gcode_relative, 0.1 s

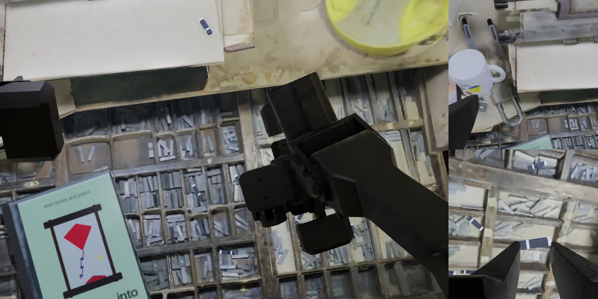R 345 -95 -11, 28 10 -95, 92 24 30, 19. L 350 224 277, 76 -2 -65, -1 -100 2, 86. Camera 98 12 797, 33 -2 -94, -5 -100 0

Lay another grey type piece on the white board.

T1 G91 G1 X14.1 Y16.3 Z30.1 A1.4 B-3.0 C0.9 S14.7
